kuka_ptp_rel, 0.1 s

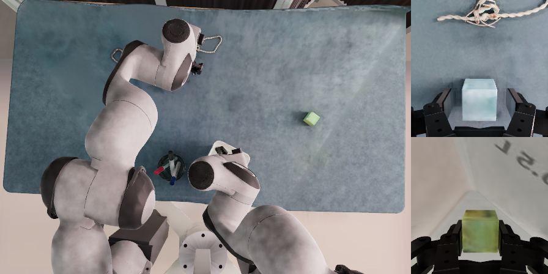R joints 16 13 15 -148 -42 151 93, 364 -58 46, 9 -26 -96, -94 -35 0, 32. L joints -4 46 -6 -92 6 137 -45, 680 132 30, -1 0 -100, -23 -97 0, 57. Camera 365 20 1170, 8 1 -100, 12 -99 0

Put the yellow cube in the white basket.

R: PTP_REL {A1 -0.07, A2 -0.05, A3 0.05, A4 0.01, A5 0.22, A6 -0.13, A7 -0.24}
R: GRIP(45.2)
L: PTP_REL {A1 0.11, A2 -0.03, A3 -0.07, A4 -0.13, A5 -0.08, A6 0.29, A7 0.45}
L: GRIP(17.7)
